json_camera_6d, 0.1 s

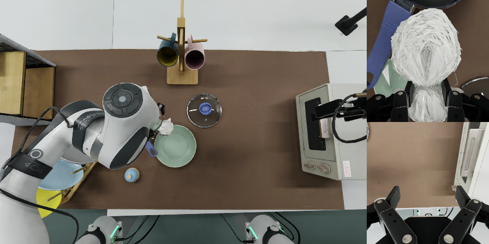R 409 -11 430, 2 25 97, 100 1 -2, 88. L -102 12 609, 2 16 99, 41 -90 13, 41. Camera 749, 0 -12 -99
{"right": {"position": [0.409, -0.011, 0.430], "rotation": [0.017, -0.967, 0.253, 1.000, 0.012, -0.023], "gripper": 0.088}, "left": {"position": [-0.102, 0.012, 0.609], "rotation": [-0.913, -0.399, 0.081, 0.407, -0.904, 0.134], "gripper": 0.041}}

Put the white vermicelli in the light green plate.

{"right": {"position": [0.409, -0.011, 0.430], "rotation": [0.017, -0.967, 0.253, 1.000, 0.012, -0.023], "gripper": 0.088}, "left": {"position": [-0.072, 0.026, 0.600], "rotation": [-0.914, -0.402, 0.055, 0.406, -0.906, 0.117], "gripper": 0.041}}
